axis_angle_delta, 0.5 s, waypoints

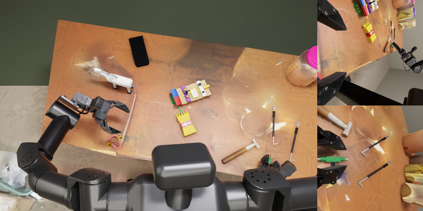R 167 -503 32, 59 -39 -70, -63 -77 -9, 41. L 331 192 129, -30 -81 -50, -94 35 0, 99. Camera 13 58 1315, 32 -1 -95, -1 -100 1

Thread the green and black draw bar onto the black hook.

right position: 0.1 -0.4 -1.1; rotation: -0.12 0.73 -0.67 0.2; gripper: 4.0
left rotation: -0.54 0.09 -0.84 0.1; gripper: 10.0
